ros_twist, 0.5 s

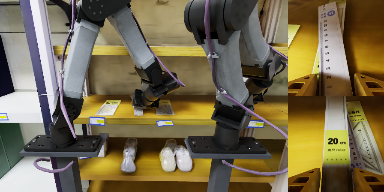R 217 -361 60, 77 -9 -63, -10 -99 2, 34. L 288 18 19, 77 31 -57, 21 -95 -23, 39. Camera -414 -8 282, 95 2 -31, 2 -100 0

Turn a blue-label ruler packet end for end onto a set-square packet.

right_twist: {linear: {x: 0.022, y: -0.128, z: -0.022}, angular: {x: 0.03, y: 0.03, z: 0.09}}
right_gripper: {position: 0.030}
left_twist: {linear: {x: -0.001, y: 0.001, z: 0.001}, angular: {x: 0.01, y: 0.00, z: 0.00}}
left_gripper: {position: 0.031}
